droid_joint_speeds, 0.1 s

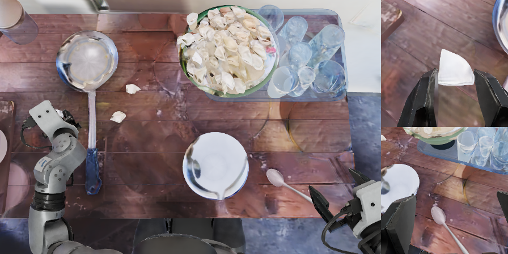R joints 38 -61 -98 -35 71 80 52, 165 -277 244, 74 33 -58, 38 -92 -3, 80. L joints -21 55 2 -5 -89 42 64, 332 329 61, 61 45 -65, 58 -81 -2, 35. Camera 150 -7 865, 19 0 -98, 0 -100 0

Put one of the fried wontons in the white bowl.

[0.00, 0.00, 0.00, 0.00, 0.00, 0.00, 0.00, 0.00, 0.27, 0.14, 0.00, -0.65, -0.08, 0.17, -0.16, 0.60]
